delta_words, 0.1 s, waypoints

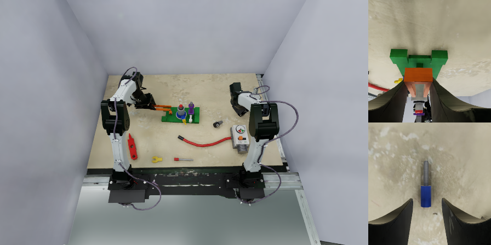R 354 931 586, 57 78 27, 43 -1 -90, 39. L -191 884 594, 26 97 -1, 5 -1 100, 30. Camera 966, -1 88 48, 100 1 0

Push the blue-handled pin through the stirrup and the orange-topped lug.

R right 2 down 9 away 2 tipnear 1 cw 1 tipleft 1 close 1 L cw 1 close 13
